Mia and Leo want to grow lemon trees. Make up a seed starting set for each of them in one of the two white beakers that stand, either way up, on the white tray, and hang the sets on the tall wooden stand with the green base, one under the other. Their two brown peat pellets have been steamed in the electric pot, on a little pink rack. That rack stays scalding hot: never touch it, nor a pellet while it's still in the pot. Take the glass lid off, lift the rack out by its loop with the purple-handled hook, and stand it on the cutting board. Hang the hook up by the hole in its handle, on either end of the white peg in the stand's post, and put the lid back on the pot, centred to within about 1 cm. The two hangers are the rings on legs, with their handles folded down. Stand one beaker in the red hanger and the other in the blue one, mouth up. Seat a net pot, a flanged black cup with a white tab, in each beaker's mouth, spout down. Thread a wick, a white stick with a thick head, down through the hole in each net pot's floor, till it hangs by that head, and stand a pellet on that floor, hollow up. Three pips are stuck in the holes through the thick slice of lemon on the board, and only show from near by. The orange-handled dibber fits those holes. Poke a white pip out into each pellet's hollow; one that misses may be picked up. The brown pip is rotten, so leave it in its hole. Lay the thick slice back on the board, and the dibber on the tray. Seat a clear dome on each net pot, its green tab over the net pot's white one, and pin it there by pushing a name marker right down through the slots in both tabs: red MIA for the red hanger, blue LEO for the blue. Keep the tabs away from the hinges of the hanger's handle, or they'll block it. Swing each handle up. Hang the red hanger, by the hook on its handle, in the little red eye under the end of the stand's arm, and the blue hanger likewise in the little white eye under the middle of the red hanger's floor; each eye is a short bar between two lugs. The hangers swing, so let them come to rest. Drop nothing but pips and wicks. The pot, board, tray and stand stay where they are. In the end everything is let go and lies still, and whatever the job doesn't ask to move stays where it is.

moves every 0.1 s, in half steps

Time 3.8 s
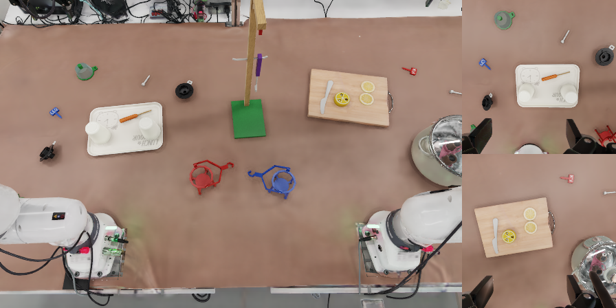C569 R643645414504600491596494472085e637597303 L375645406496599490599505510084e373596298

R510510490500506500485
R520518478502512500485
R536534460502522498486
R549544444506530498500
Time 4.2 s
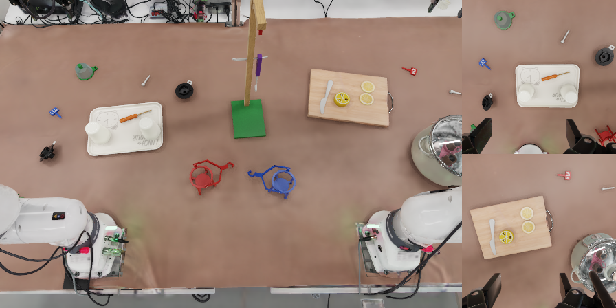C569 R646649413503599490594493467070e637596302 L375645406496599490599505510084e373596298

R541534444506526498500
R543536434506528498500
R543536430508530498500
R549544426508534498500
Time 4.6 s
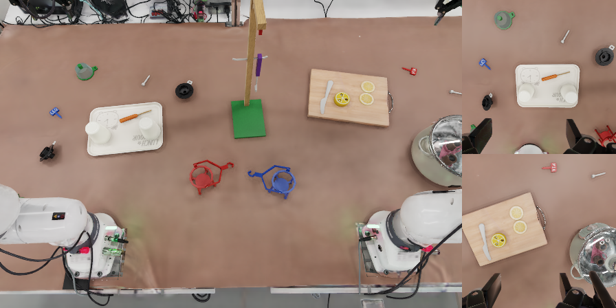C569 R653655406502600490589494454070e638594294 L375645406496599490599505510084e373596298

R537534440508526498500
R539536436508526496500
R541538436508528496500
R549544430508532496500
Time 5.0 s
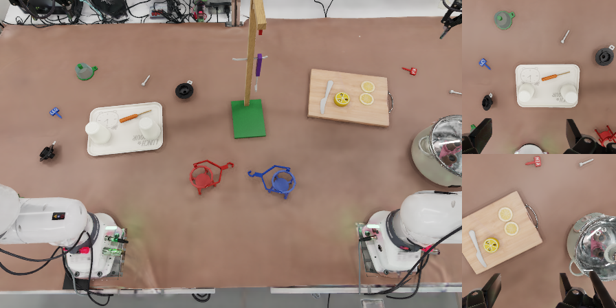C569 R659662398501600492582494443070e638593286 L375645406496599490599505510084e373596298

R541534440506526496500
R545536438506528496500
R547538438506530494500
R553544433508534494500
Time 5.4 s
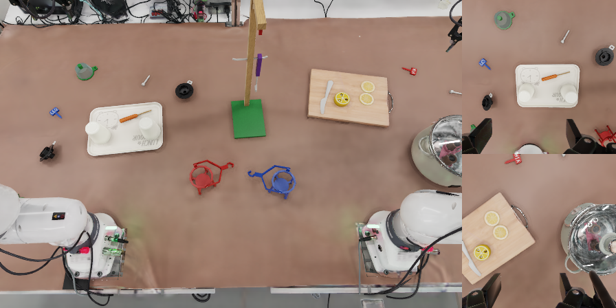C569 R665667392500600492574494433070e638593280 L375645406496599490599505510084e373596298

R541534444508526494500
R541534440508526494500
R543536438508530494500
R551540432508534494500
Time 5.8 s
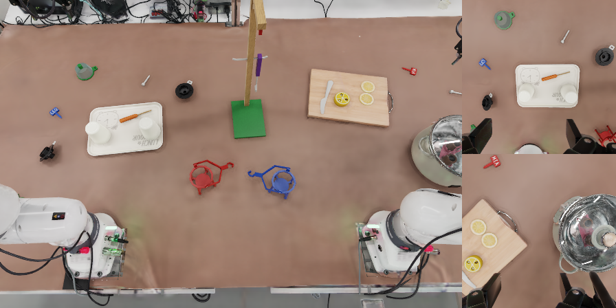C569 R672675384500600493563495422070e638593274 L375645406496599490599505510084e373596298

R541532442506526496500
R543532440506526496500
R545534440508528496500
R551542436508534494500
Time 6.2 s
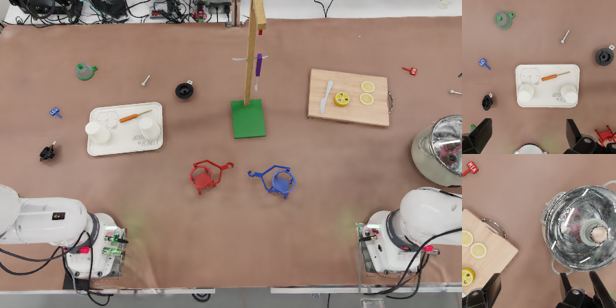C569 R679681376499600494551496414070e637593269 L375645406496599490599505510084e373596298

R539532446506526494500
R539532442506526494500
R541534442506528494500
R549540436508534494500
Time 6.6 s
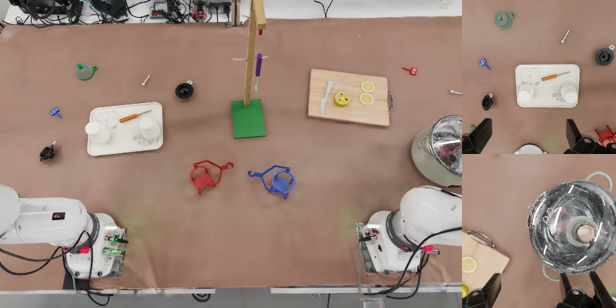C569 R686688369499600495539496408070e636593266 L375645406496599490599505510084e373596298

R539530446508526496500
R541532444508528496500
R543532442506530496500
R547536438506532494500
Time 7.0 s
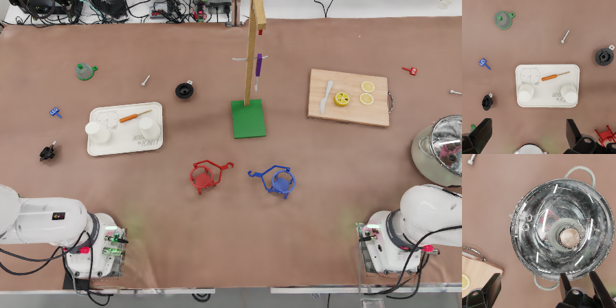C569 R693695361498600497526497403070e636594264 L375645406496599490599505510084e373596298

R536528450506526494500
R532526454506522494500
R526520460506520494500
R526516462506520494500
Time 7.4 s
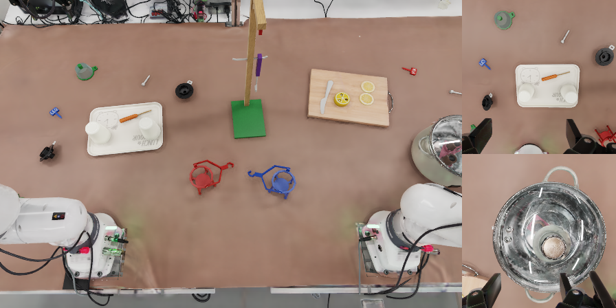C569 R698700355498600497515498401070e635594263 L375645406496599490599505510084e373596298

R522514466506518496500
R518510470504516496500
R516506474504512496500
R514504480504510494500
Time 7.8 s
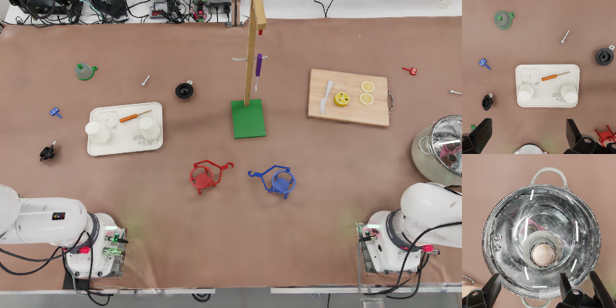C569 R701703352497600498509498400070e635594262 L375645406496599490599505510084e373596298

R514502482504510494500
R512502482504510494500
R512504480504510494500
R512502482504510494500
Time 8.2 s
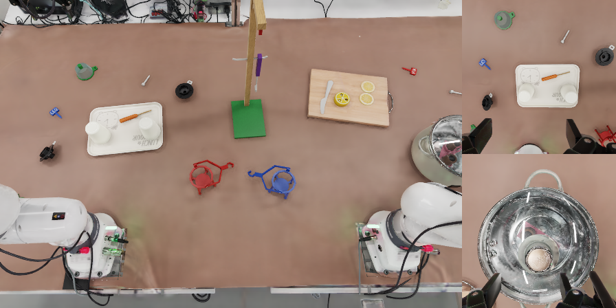C569 R702704350498600499505499400070e635594262 L375645406496599490599505510084e373596298

R510500486504508494500
R506496488504506494500
R504494492502504496500
R502492492502502496500
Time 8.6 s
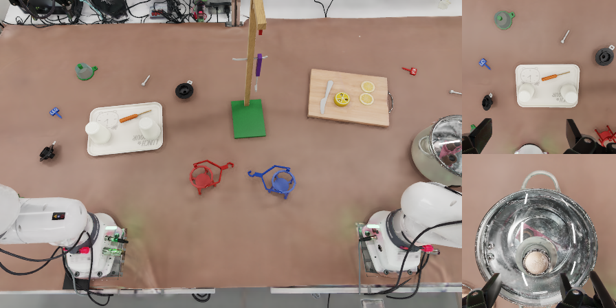C569 R703705349498600499503499400070e635594262 L375645406496599490599505510084e373596298

R502492492502502496500
R502492492502502496500
R502492494
R500494496
R498496496
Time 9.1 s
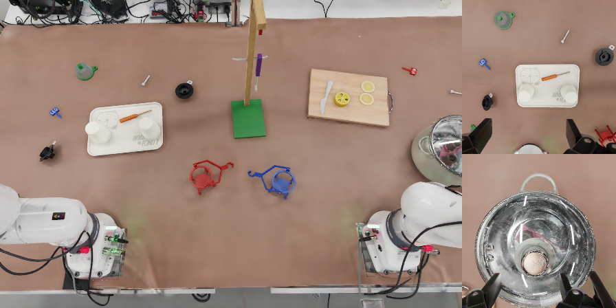C569 R704704349499600499502499400070e634594261 L375645406496599490599505510084e373596298

hold
hold
hold
hold
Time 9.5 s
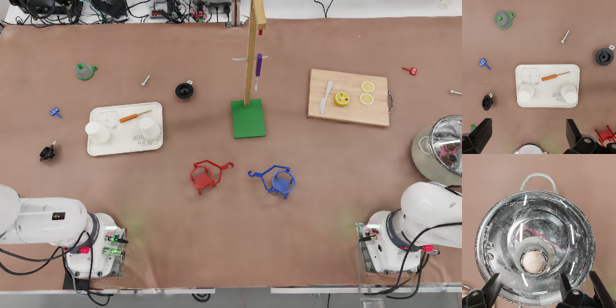C569 R703704348500600500502500400070e634595260 L375645406496599490599505510084e373596298

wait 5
R504514502
R506526502
R508542502
R510554500
R510546502
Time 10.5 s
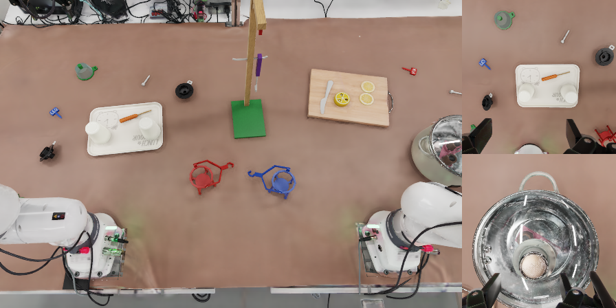C569 R703708348500600501502501400070e634594261 L375645406496599490599505510084e373596298

R510542502
R508538502
R508528502
R506528502
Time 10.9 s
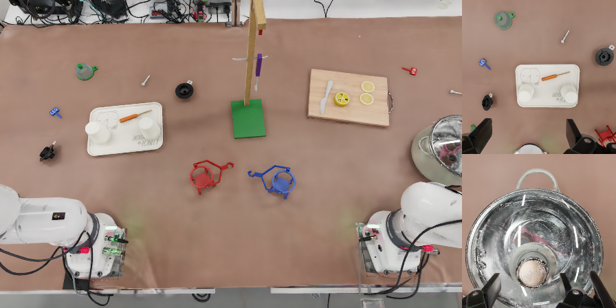C569 R704712348500600501501501400070e636594263 L375645406496599490599505510084e373596298

R506528502
R506528502
R504530502
R504530502
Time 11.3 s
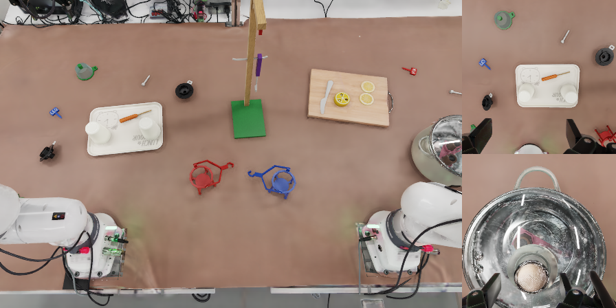C569 R704715348500600501501501400070e637594265 L375645406496599490599505510084e373596298

R504530502
R504526502
R506520502
R506514502
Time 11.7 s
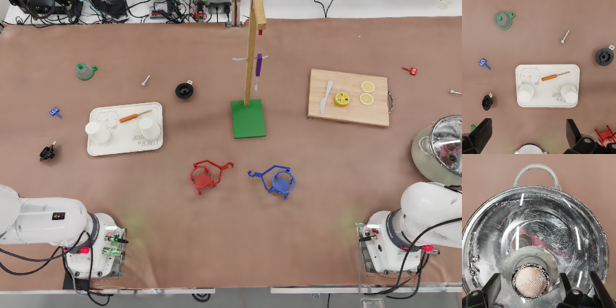C569 R704717348500600501501501400070e637593266 L375645406496599490599505510084e373596298

R504510502
R504510502
R504510504
R504508504
R504506504
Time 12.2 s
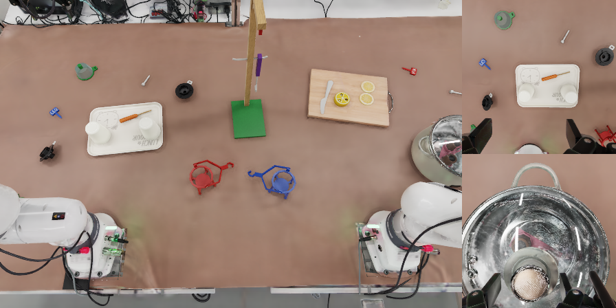C569 R704718348500600500501500400070e638593267 L375645406496599490599505510084e373596298

R504502504
R504498504
R502496504
R500496504
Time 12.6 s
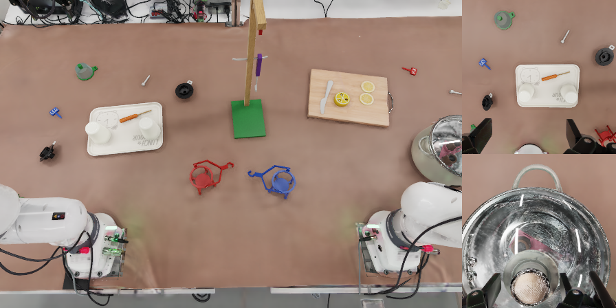C569 R705719348500600500503500400070e638593268 L375645406496599490599505510084e373596298

R498498502
R496498502
R496500502
R496500502
R496500500
R496500500
R496500500500502500460
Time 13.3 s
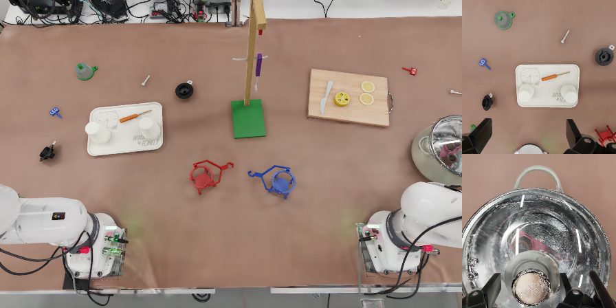C569 R705719348500600500502500400070e638593268 L375645406496599490599505510084e373596298

R496500500500500500460
R496500500500500500460
R496500500500500500460
R496500500500500500460
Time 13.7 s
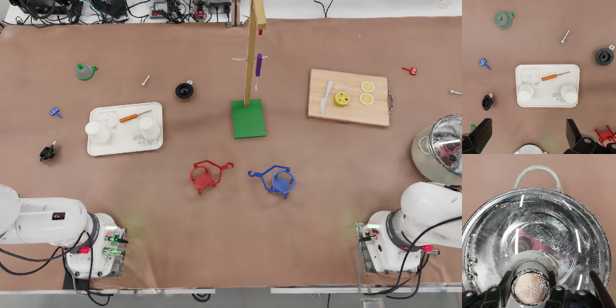C569 R705719348500600500502500400043e638593268 L375645406496599490599505510084e373596298

R496500500500500500460
R496500500500500500460
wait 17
R496482500
R496466500
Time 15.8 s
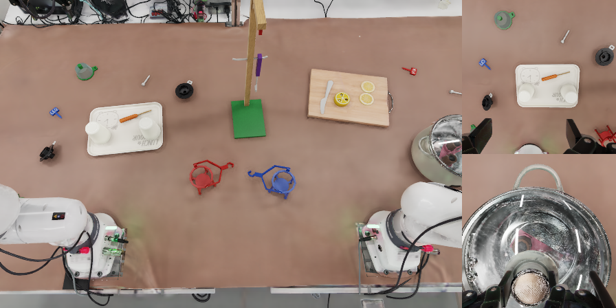C569 R705718348500600500503500400043e638593268 L375645406496599490599505510084e373596298

R502438498502502500490
R508410494502506500490
R526382482502512498490
R542362470504518498490
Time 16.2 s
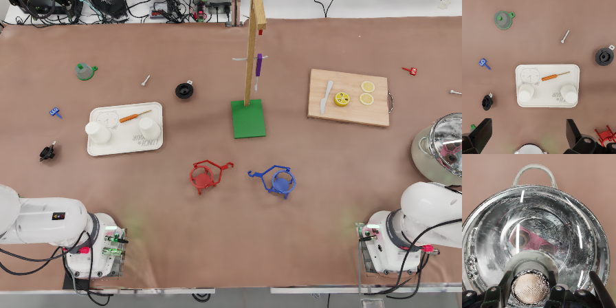C569 R703711347498600497502497400043e636594264 L375645406496599490599505510084e373596298

R572360453506524496490
R597368433506528494490
R587406441504524494490
R589430437502522494490
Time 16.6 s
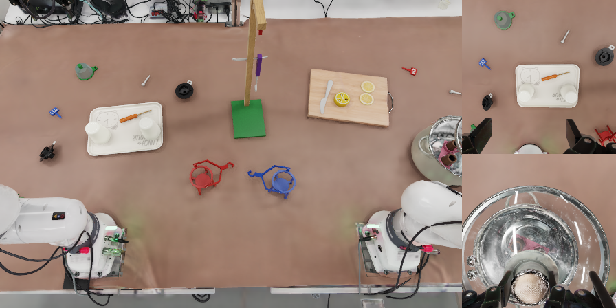C569 R710696341497600500491500400043e632595257 L375645406496599490599505510084e373596298

R589448435500518494490
R595452431500518494490
R605458423498518492490
R611466417498516492490
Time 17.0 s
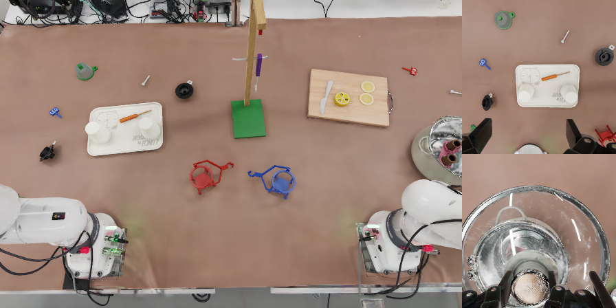C569 R718693334497600502482501402043e632595256 L375645406496599490599505510084e373596298

R611472415496516492490
R613486415496516494490
R615496415494516494490
R617502417494514494490
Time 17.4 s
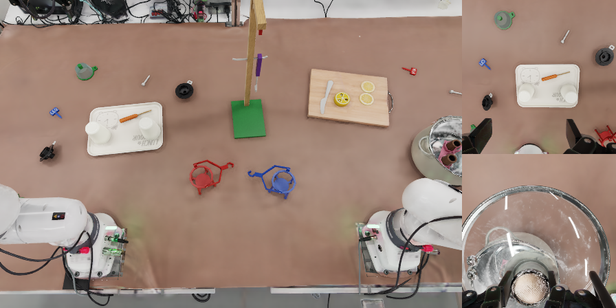C569 R727693324496600503474502404043e633595257 L375645406496599490599505510084e373596298

R619514419494514492490
R621522419494514490490
R617528421494514490490
R611536423494516490490
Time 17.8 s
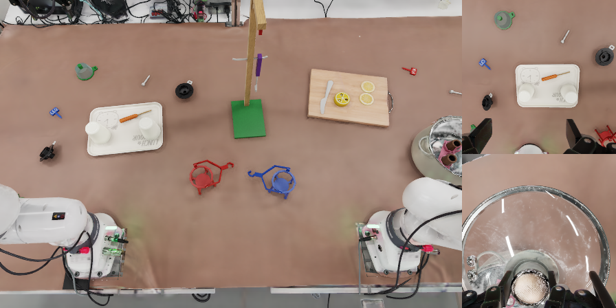C569 R737699316496600502466501406043e638594262 L375645406496599490599505510084e373596298

R607542425494516492490
R603544429494516492490
R599550435496516492490
R595556439496516494490
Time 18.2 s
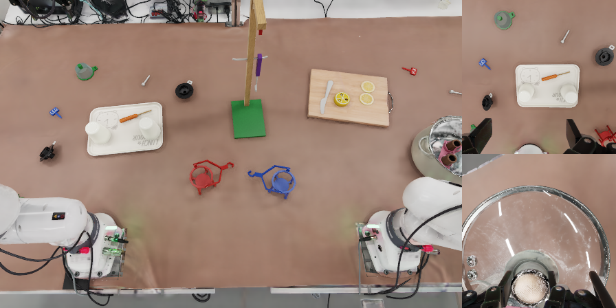C569 R745708309497600501458500409043e644594268 L375645406496599490599505510084e373596298

R591558441498516494490
R587566441496516494490
R585570443496516492490
R581570445496514492490
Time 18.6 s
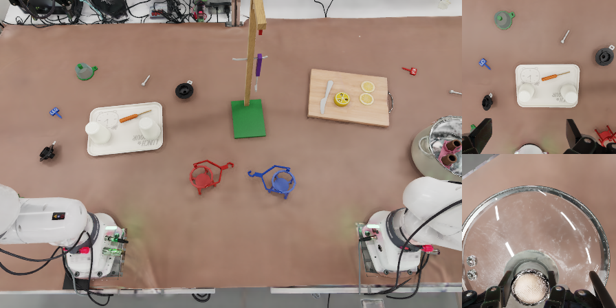C569 R750720305497600502451500413043e652594277 L375645406496599490599505510084e373596298

R575576447496514492490
R568576449496514492490
R564572451494514492490
R558546455494508492490
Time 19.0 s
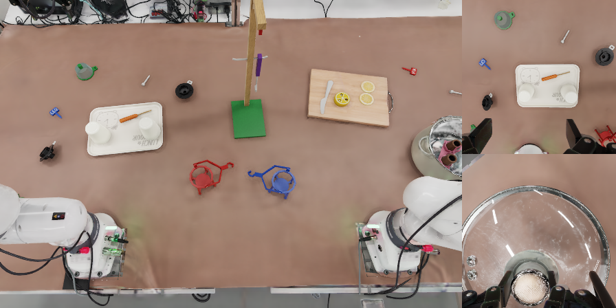C569 R753733302497600501444499417043e660597287 L375645406496599490599505510084e373596298

R554536459496506492490
R554528465498504492490
R552524466500504492490
R552522466498504492490
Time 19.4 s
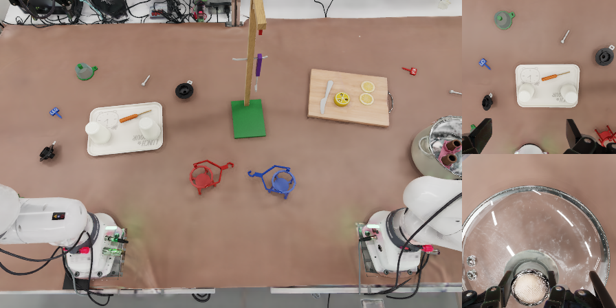C569 R754739301496600501442499419043e664599292 L375645406496599490599505510084e373596298

R550514464498502492490
R550510466498500492490
R548508468498498492490
R548508468498498492490
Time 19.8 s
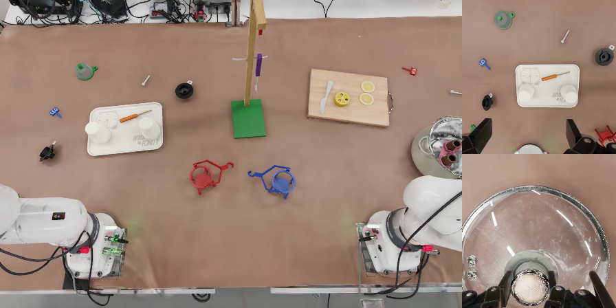C569 R754743301496600501441498419043e666600294 L375645406496599490599505510084e373596298

R546510468498498492490
R546512468498500492490
R546510466498500492490
R546504466498498492490
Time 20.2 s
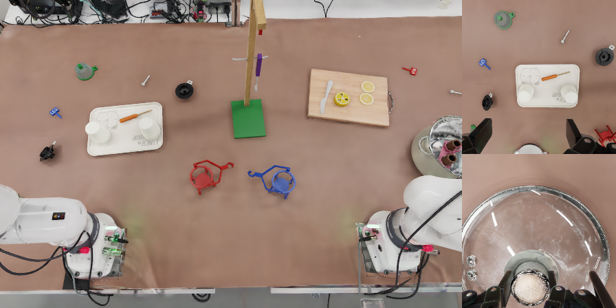C569 R754745301496600500441498420043e668601296 L375645406496599490599505510084e373596298

R546498466498498492490
R546492468498498492490
R546490468500498492490
R546490470500498492490
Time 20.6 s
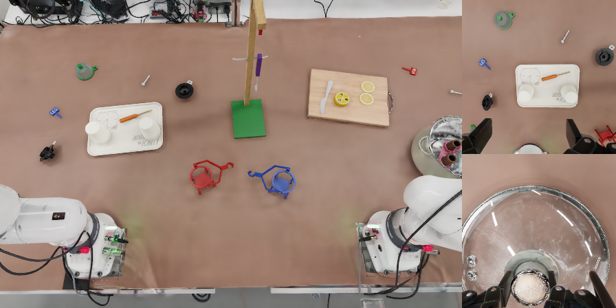C569 R755746301496600500441498419043e669602296 L375645406496599490599505510084e373596298

R544490468500500492490
R538492472498500492490
R526496480
R512500492
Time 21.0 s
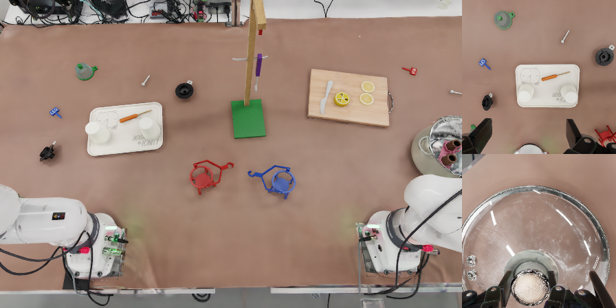C569 R760744297500600500441500419043e670602296 L375645406496599490599505510084e373596298

hold
R498502504
R498500504
hold
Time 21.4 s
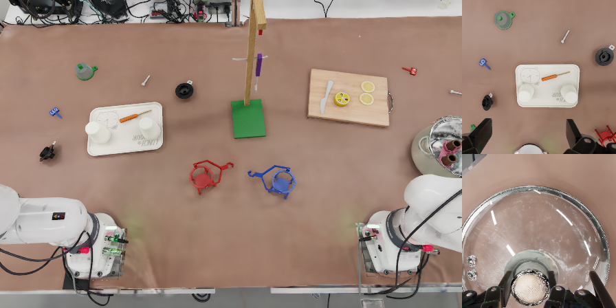C569 R761745297500600500441500419043e671603296 L375645406496599490599505510084e373596298

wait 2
R498504500
R498510500
R496516500
R496522502
R496524500
R496526500
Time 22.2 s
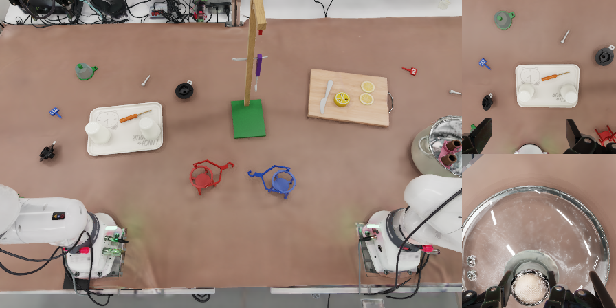C569 R761747297500600499441500419043e671604298 L375645406496599490599505510084e373596298

R496518498
R498512496
R496508498
R496506498
